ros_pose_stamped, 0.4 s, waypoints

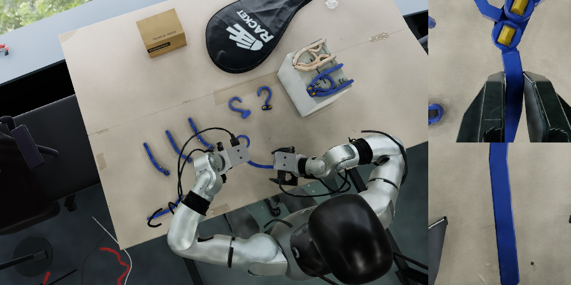R 189 -14 48, 30 56 -77, 88 -47 0, 76. L 247 108 64, -2 -43 -90, -100 4 0, 10. Camera 172 190 942, 17 -7 -98, -36 -93 0
right_pose: {position: {x: 0.1892, y: -0.0138, z: 0.0476}, orientation: {x: -0.809, y: -0.482, z: -0.288, w: 0.174}}
right_gripper: {position: 0.0761}
left_pose: {position: {x: 0.2471, y: 0.1076, z: 0.0641}, orientation: {x: 0.677, y: -0.703, z: 0.152, w: 0.159}}
left_gripper: {position: 0.0103}

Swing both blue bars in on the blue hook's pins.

right_pose: {position: {x: 0.2140, y: -0.0193, z: 0.0457}, orientation: {x: -0.809, y: -0.482, z: -0.288, w: 0.174}}
right_gripper: {position: 0.0762}
left_pose: {position: {x: 0.2476, y: 0.1074, z: 0.0645}, orientation: {x: 0.677, y: -0.703, z: 0.152, w: 0.158}}
left_gripper: {position: 0.0000}
